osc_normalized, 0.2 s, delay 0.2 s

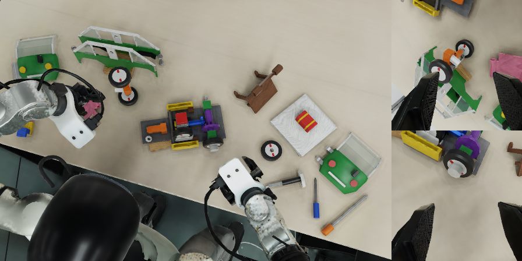R 248 -140 85, 54 52 -66, 80 -56 22, 62. L 244 179 186, 40 -24 -88, -68 57 -46, 52. Camera 55 -128 928, 28 11 -95, 36 -93 0

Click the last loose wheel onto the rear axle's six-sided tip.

[0.026, -0.028, 0.009, -0.188, -0.007, 0.120, -0.65, 0.000, 0.000, 0.000, 0.000, 0.000, 0.000, -0.26]
